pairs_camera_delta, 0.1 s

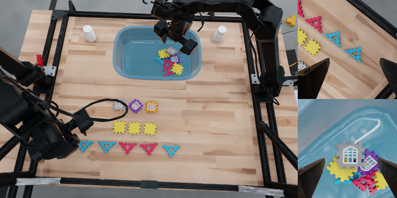R 103 -227 851, -4 34 94, 77 61 -19, 79. L -243 134 619, 15 49 86, -81 55 -18, 79. Camera 778, 1 -32 -95

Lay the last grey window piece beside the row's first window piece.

R: position x=+0 y=+0 z=+0 grip=+1 | L: position x=+0 y=+0 z=+0 rotation rx=-0.1 ry=+0.0 rz=-0.1 grip=+1
